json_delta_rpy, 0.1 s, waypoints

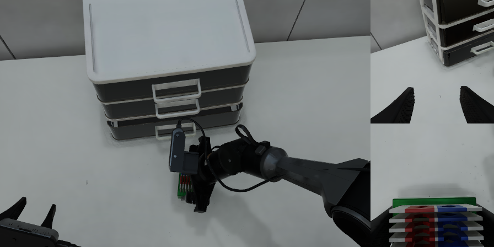R 237 -7 72, 6 41 -91, 98 -18 -1, 78. L 160 266 271, 85 -20 -49, -30 -94 -14, 47. Camera 5 23 950, 39 -4 -92, -9 -100 0

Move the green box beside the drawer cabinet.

{"right": {"position": {"x": 24.7, "y": -114.7, "z": 1.4}, "rotation": {"roll": -3.8, "pitch": 0.4, "yaw": -23.1}, "grip": 0.68}, "left": {"position": {"x": 71.0, "y": -64.9, "z": -19.8}, "rotation": {"roll": 18.5, "pitch": -7.1, "yaw": -21.3}}}
